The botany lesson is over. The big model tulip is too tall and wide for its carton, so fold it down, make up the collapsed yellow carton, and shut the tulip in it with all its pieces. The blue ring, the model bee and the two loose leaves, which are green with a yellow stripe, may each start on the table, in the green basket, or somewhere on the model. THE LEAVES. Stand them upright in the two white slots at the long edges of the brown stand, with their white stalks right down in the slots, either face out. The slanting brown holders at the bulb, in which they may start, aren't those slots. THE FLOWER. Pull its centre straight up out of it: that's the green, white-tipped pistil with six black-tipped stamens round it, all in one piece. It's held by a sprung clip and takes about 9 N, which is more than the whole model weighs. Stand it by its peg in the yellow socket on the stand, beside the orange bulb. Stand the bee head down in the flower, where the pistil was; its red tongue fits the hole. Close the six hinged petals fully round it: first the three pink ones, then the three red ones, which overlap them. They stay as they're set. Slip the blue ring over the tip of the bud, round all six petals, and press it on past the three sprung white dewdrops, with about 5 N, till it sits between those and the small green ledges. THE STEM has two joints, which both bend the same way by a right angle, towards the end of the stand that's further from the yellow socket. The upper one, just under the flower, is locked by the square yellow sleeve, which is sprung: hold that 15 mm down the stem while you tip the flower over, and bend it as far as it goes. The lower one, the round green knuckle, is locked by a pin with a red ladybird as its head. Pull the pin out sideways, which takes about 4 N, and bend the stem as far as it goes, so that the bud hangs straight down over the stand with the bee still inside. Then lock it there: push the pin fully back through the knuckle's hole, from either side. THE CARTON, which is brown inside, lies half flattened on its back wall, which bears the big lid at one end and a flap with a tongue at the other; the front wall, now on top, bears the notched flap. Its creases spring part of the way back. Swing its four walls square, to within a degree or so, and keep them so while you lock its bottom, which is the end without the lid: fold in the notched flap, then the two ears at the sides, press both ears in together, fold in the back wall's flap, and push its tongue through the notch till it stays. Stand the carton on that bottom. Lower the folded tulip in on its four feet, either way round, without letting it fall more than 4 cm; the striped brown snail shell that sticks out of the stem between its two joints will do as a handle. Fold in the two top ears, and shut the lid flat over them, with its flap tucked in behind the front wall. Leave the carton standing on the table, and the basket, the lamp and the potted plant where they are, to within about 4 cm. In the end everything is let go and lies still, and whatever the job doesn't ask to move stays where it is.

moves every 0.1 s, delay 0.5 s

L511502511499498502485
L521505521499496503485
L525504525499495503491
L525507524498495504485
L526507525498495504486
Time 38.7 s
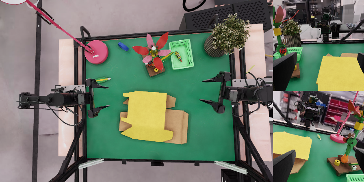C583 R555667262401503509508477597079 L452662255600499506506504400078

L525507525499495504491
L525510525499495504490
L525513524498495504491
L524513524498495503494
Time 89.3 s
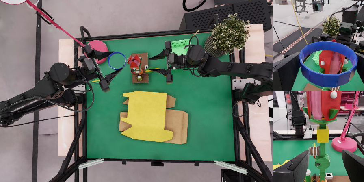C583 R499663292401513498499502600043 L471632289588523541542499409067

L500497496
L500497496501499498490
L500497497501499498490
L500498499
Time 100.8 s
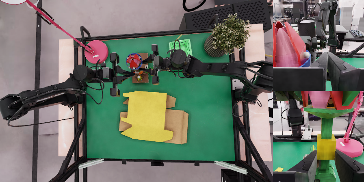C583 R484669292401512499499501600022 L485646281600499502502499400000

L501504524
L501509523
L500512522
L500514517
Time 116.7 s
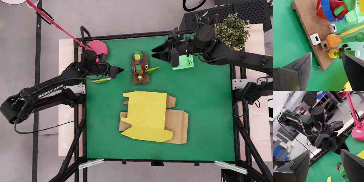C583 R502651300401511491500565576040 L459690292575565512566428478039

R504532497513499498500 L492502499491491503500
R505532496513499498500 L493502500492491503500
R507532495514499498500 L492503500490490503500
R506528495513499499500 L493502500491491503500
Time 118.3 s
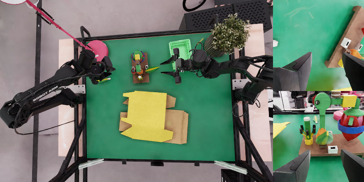C583 R512692293403522496496502600040 L447694290557581511568445548039

L485501496490483505500
L485500496490483505500
L485500495491483505500
L485500495491483505500
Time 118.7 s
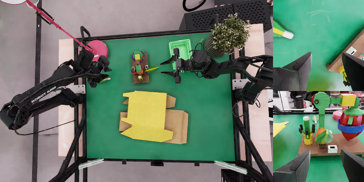C583 R512692293402522496497502600040 L441695288548587510556461573039

L485500494491482505500
L485499494491482505500
L484499494492483506500
L483499494492483506500
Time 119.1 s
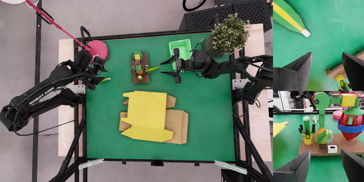C583 R512692293402522496497502600040 L435695286539592508539476589039

L485498494493484506500
L487498494494485505500
L490498495496488504500
L494499498498494502500
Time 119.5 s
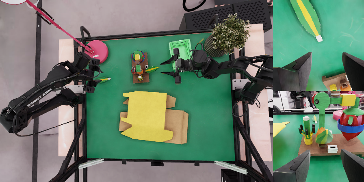C583 R512692293402522496497502600040 L430695284532595505520488597039

L496499498498496501500
L495499498498495502500
L495499497498494502500
L496499498498495502500
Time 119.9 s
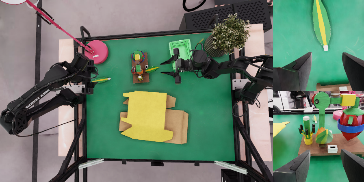C583 R512692293402522496497502600040 L424694281524597503501497600039

L495499498498495502500
L495499498498495502500
L496499498499496502500
L498500499
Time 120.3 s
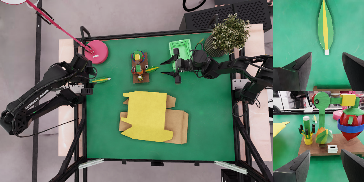C583 R512692293402522496497502600040 L422694280521598502493500600039

hold
hold
hold
R486503500500498499508 L504513503501500499507
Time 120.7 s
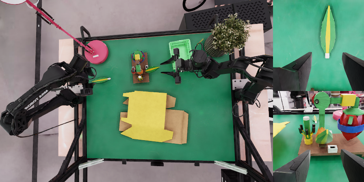C583 R512692293402522496497502600040 L421694280519598500487502599039

R471507501500497499508 L508525505501499499507
R475506500501498500505 L506521504500499500505
R478505500 L506520503
R475506498 L506526503500499500500
R480503499 L507528502
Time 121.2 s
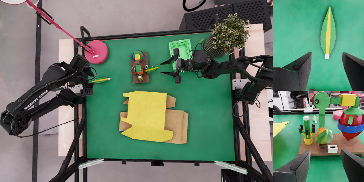C583 R511693293403522496496502600043 L421695280519598501486502599041

R490502499 L506526501
R497501500499500500460 L503517500
R498499500499500500460 L502509500
R500500500500500500464 L501503501500500500460
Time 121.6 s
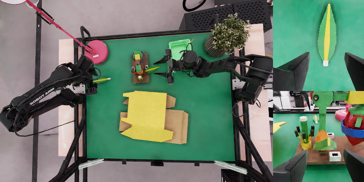C583 R500695292403523494494501600047 L424705281519598502486501599045

R500500500500500500469 L499502499500500500460
R500500500500500500469 L500500501500500500466
R500500500500500500469 L500500500500500500470
L500500500500500500470
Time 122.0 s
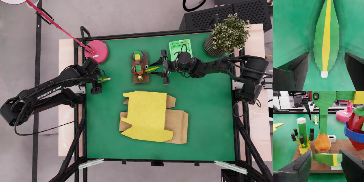C583 R498696292403523494495502600031 L425712282519598502485501599039

L500500499500501500470
R505495500
R511491500
R512489501500499498490 L500485500
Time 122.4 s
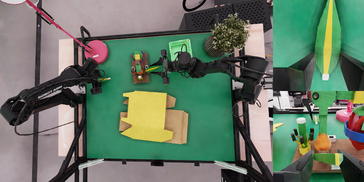C583 R498696292403523494495502600031 L425712282520598502485501599030

R509486501501499497490 L500470500
R505489501 L500473500
R500493502501500491490 L505479501502505498490
R496495504500500485490 L512478504505511496490
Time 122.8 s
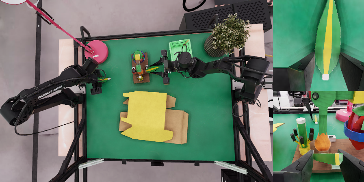C583 R500695292403524494495503600031 L426712282520598503485500599030

R494493505501500482490 L516486504507516494490
R495494504501500482490 L517495504508517494490
R494492505502500482490 L517502504509517494490
R494495505502500481490 L517503502509517494490
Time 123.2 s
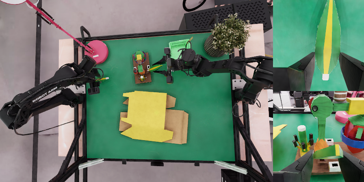C583 R501690293405532494494502600031 L427702282521598503489499599030

R492497504502500482490 L516504502509517494490
R492498504501500482490 L516502502509517494490
R492503504501500481490 L516501501509518494490
R491503505501500482490 L516502500509517495490
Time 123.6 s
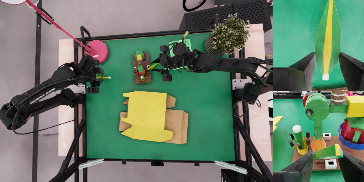C583 R499688295417556495494501600031 L433700284530595508512488599030

R490506504501500482490 L516501500510517494490
R490506504501500482490 L515501500511516494490
R494504502501500489490 L514500499511516495490
R499503500500499495490 L515498498512516495490
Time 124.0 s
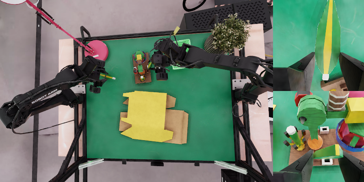C583 R496688297434575496494500600031 L439701285540591511533474591030

L514498498512516495490
L514498498512516495490
L513496499512515494490
L513496498512515495490
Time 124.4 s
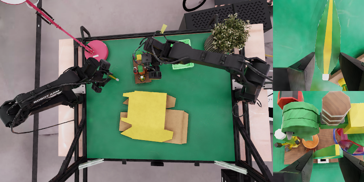C583 R493690298449586497494500600031 L445701285548586514547461579030

L512497499513514495490
L513497499513515495490
L513495500513515495490
L513494501514514495490
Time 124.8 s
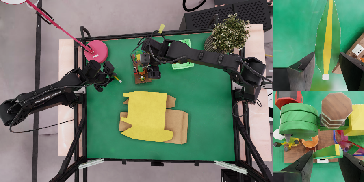C583 R493690298449586497493500600031 L451700284558580516561444557030

L511495501514514495490
L511496501514514495490
L511495501514514495490
L510495501514513495490
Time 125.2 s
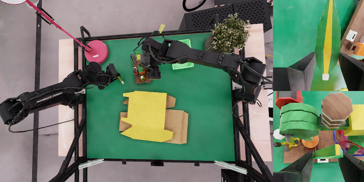C583 R493690298449586497493500600031 L455699284566574517565433536030

L510495502514513495490
L510494502515513495490
L509494503515512495490
L509494504516512495490
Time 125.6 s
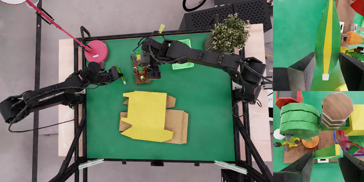C583 R493690298449586497493500600031 L460697285574565516565424506030

L509494505516512495490
L509493505516512495490
L508494505516511495490
L508493506516511495490
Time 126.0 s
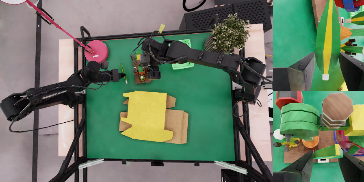C583 R493690298449586497493500600031 L464695286581557515559422480030

L507493506517511495490
L507493506517511495490
L506494506517510496490
L504494506517509496490
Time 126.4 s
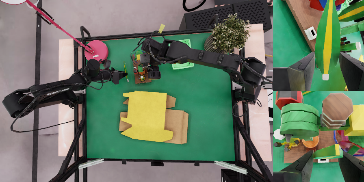C583 R493690298449586497493500600031 L467693288587549512548425455030

L503494506518508495490
L503494506518508495490
L502495505518508495490
L502494506518507495490
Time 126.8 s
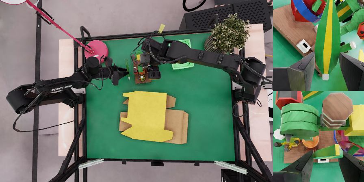C583 R493690298449586497493500600031 L469691290591541509536436432030

L502493505519507495490
L501495505519507496490
L501495505519507496490
L500496505518506495490
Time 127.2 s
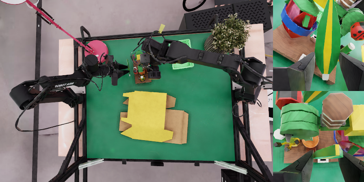C583 R493690298449586497493500600031 L470689293594533508524453415030

L501496505519505495490
L501497504519506496490
L503501503513504497490
L505504502506502498490
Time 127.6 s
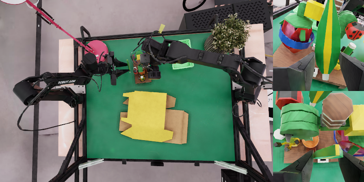C583 R493690298449586497493500600031 L471688294596527506514472405030

L506504500
L505503500502501500490
L504503501
L504503501502500499490
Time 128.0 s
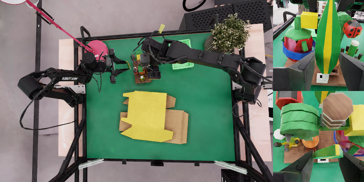C583 R493690298449586497493500600031 L471687296598520504505495400030

L504504501
L504502501502500499490
L503502500
L501500500
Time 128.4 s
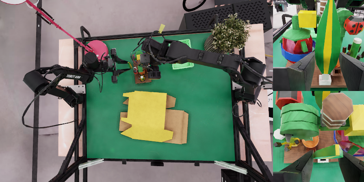C583 R493690298449586497493500600031 L473689296598520504505497400030

hold
hold
hold
R503500500500499504490 L503501499500498499490
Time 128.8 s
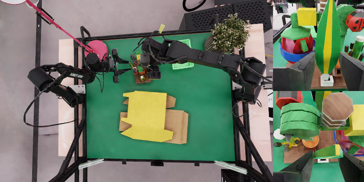C583 R493690298449586497493500600031 L474690296598519504505498400030

R505500501500498507490 L505501498501496498490
R506502500500497507490 L505503498501496498490
R504502499500497505490 L503505498500497498490
R502504499500498502490 L502506499
R500506500 L500507499
R500508500 L500508499
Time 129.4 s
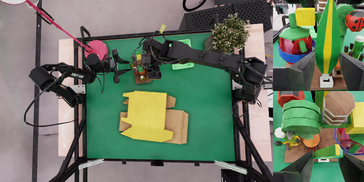C583 R494690298446584496492500600031 L475690296598518507507499400030

R500508501 L500507500
R500507500 L501505500
R500506499 L500506500
R500506499 L500506500
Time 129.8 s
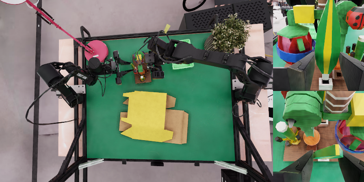C583 R495692298442581494489500599031 L476693296598516510510499401030

R500506500 L500505500
R499505500 L501505500
R500504500 L501503500
R500502500
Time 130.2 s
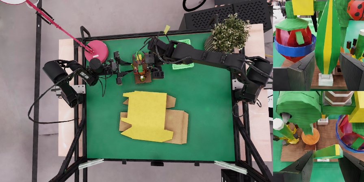C583 R495694298442581494490499599031 L476696296598517510510499401030

hold
hold
hold
R500501500500500500514 L500500500500500500514
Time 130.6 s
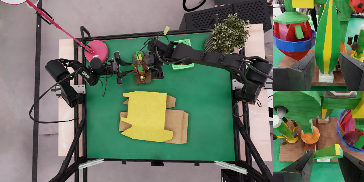C583 R495696298442581494490499599031 L476697296598518509510499400030

R500500500500500501513 L500500501500500500514
R500499500500500501512 L500499500500500500513
hold
hold
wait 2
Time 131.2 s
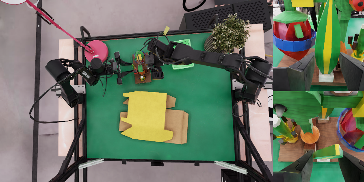C583 R495696298442581494490499599042 L476697296598518509510499400041

R507488500 L493497500500500503500
R515474501 L485495499500500507500
R518467502 L482494499500500508500
R521478490499502503505 L479486495499500510500
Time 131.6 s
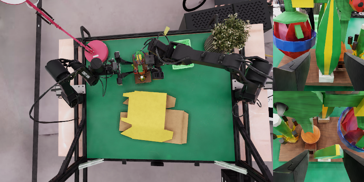C583 R495695298442581494489500599043 L476696296598518509510499400043

R522486479498503507505 L477479491499500512500
R521493476497503507500 L478480491499501511500
R519497474497504508506 L485487480500502507506
R518502471497504509506 L491492471500502503506
R519505469497504510500 L493496465500502502500
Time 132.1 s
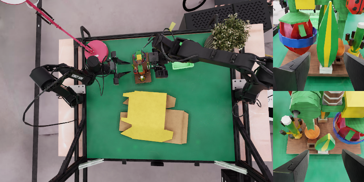C583 R501685297441580495490499599045 L470692295596526509510500400043

R519507470497504510500 L493496466500501502506
R519509470497505509500 L494496465500502502506
R518510470497505509500 L494497465499502502500
R517512471497504509505 L493497465500502502506
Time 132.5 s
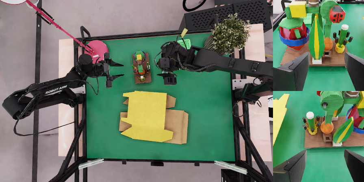C583 R510683285430571495495503600052 L463687285592539506507500400048

R517515472497504509505 L493497465500502502506
R517517473497504508500 L494497466500502502500
R517518474498504508500 L494497465500502502506
R516519475498504509500 L494496464500502502505
